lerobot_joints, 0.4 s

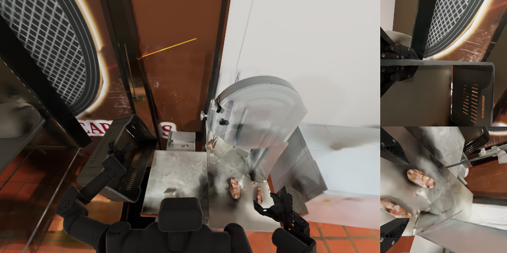R joints 32 -23 -78 -154 -18 74 80, 265 -428 670, 74 34 -58, 39 -92 -3, 108. L joints 128 111 125 -107 32 65 29, 604 550 636, 80 55 -26, -3 -40 -92, 10. Camera -72 -46 1602, 67 3 -74, 4 -100 0
{"right_j1.pos": 31.8, "right_j2.pos": -22.6, "right_j3.pos": -77.9, "right_j4.pos": -153.8, "right_j5.pos": -18.2, "right_j6.pos": 74.1, "right_j7.pos": 80.0, "right_grip.pos": 100, "left_j1.pos": 127.9, "left_j2.pos": 110.8, "left_j3.pos": 125.4, "left_j4.pos": -106.9, "left_j5.pos": 32.1, "left_j6.pos": 64.8, "left_j7.pos": 29.2, "left_grip.pos": 9}

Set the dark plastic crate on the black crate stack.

{"right_j1.pos": 31.8, "right_j2.pos": -22.6, "right_j3.pos": -77.9, "right_j4.pos": -153.8, "right_j5.pos": -18.2, "right_j6.pos": 74.1, "right_j7.pos": 80.0, "right_grip.pos": 100, "left_j1.pos": 146.2, "left_j2.pos": 112.5, "left_j3.pos": 131.5, "left_j4.pos": -108.9, "left_j5.pos": 46.2, "left_j6.pos": 59.6, "left_j7.pos": 52.0, "left_grip.pos": 0}
